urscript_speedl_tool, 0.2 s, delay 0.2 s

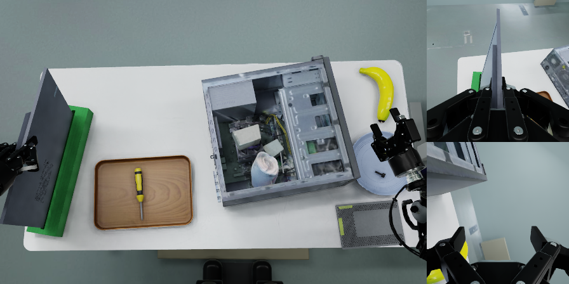R 415 1054 339, -30 10 95, 24 -95 17, 88. L -439 864 226, 17 68 71, 98 -7 -17, 13. Camera 1252, -3 97 25, 100 3 0

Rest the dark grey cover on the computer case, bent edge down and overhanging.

speedl(in_tool([0.000, 0.000, 0.000, 0.00, 0.00, 0.00]), a=5) # right
rq_move(0) # right
speedl(in_tool([-0.001, -0.002, -0.002, 0.00, 0.00, 0.00]), a=5) # left
rq_move(255) # left
